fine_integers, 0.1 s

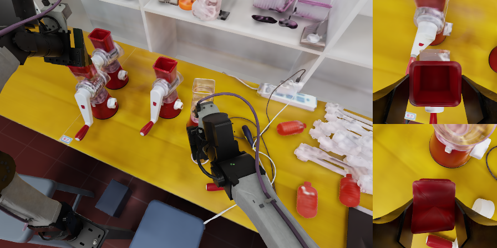R 381 32 126, 57 48 -66, 65 -76 1, 52. L 435 491 260, 75 17 -64, 23 -97 1, 71. Camera 113 -26 701, 46 20 -86, 40 -92 0
38074,3201,12600,-24705,-9122,-11183,5159,43487,49141,26038,-27480,-3202,-12855,7057

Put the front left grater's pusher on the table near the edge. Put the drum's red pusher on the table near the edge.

38151,3382,16492,-24499,-9051,-11497,4732,42684,48761,29928,-27775,-3290,-12461,6622
